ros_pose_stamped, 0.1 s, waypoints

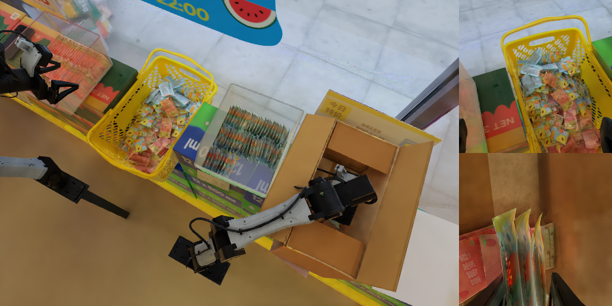R 301 -619 382, 26 -35 -90, -5 -93 35, 31. L 260 224 522, 76 -28 -58, -35 -94 0, 96. Camera 25 -426 1208, 32 17 -93, 46 -89 -1
right_pose: {position: {x: 0.3008, y: -0.6195, z: 0.3818}, orientation: {x: 0.974, y: -0.003, z: 0.136, w: 0.181}}
right_gripper: {position: 0.0313}
left_pose: {position: {x: 0.2597, y: 0.2238, z: 0.5220}, orientation: {x: 0.876, y: -0.158, z: 0.449, w: 0.079}}
left_gripper: {position: 0.0965}

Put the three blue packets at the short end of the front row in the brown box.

right_pose: {position: {x: 0.3002, y: -0.6198, z: 0.3864}, orientation: {x: 0.973, y: 0.000, z: 0.137, w: 0.183}}
right_gripper: {position: 0.0442}
left_pose: {position: {x: 0.2598, y: 0.2241, z: 0.5221}, orientation: {x: 0.876, y: -0.156, z: 0.450, w: 0.077}}
left_gripper: {position: 0.0972}
